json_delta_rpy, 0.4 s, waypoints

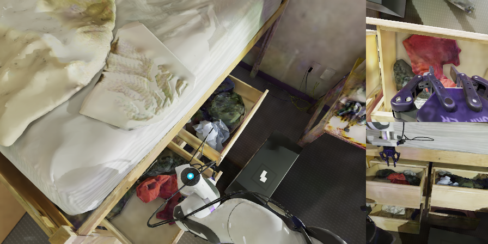R 539 31 -337, 1 -1 -100, -44 90 -1, 37. Camera 392 156 737, 40 -28 -88, -57 -82 0

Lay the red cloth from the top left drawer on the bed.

{"arm": {"position": {"x": 43.5, "y": 8.5, "z": -76.3}, "rotation": {"roll": 0.9, "pitch": -0.7, "yaw": 1.0}, "grip": 0.43}}
